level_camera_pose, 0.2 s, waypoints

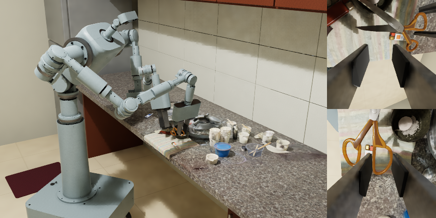R 98 761 1739, -14 97 19, 83 0 56, 31. L 5 746 1793, 19 94 -29, 52 -34 -78, 37. Camera 845, 0 34 94, 100 0 0
R524690685486597519583500556031 L501686698519594471552466422037

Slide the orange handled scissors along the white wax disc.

R521694685490599513581500559020 L504683709517595474553469421036
